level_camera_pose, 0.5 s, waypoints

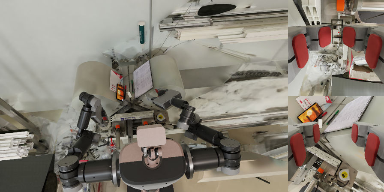R 30 1038 720, -44 62 65, 83 0 56, 71. L -343 1291 617, 12 99 7, 10 5 -99, 16. Camera 1428, -2 83 56, 100 3 0
R507760430456562565583500556071 L414823404512599507510505401016

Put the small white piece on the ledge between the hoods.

L423811409516598513544505411016
